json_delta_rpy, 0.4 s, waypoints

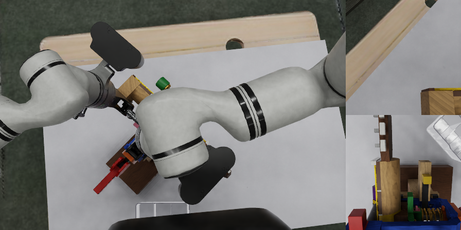R 250 55 296, 16 14 -98, -66 75 0, 0. L 350 101 218, 15 -16 -98, -76 -65 -1, 26. Camera 147 14 1018, 19 -2 -98, -11 -99 0

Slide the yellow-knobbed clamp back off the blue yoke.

{"right": {"position": {"x": -26.0, "y": -19.7, "z": -17.4}, "rotation": {"roll": -4.8, "pitch": 5.6, "yaw": -1.2}, "grip": 0.48}, "left": {"position": {"x": 0.1, "y": -0.1, "z": 0.1}, "rotation": {"roll": -0.1, "pitch": 0.0, "yaw": 0.0}, "grip": 0.00}}
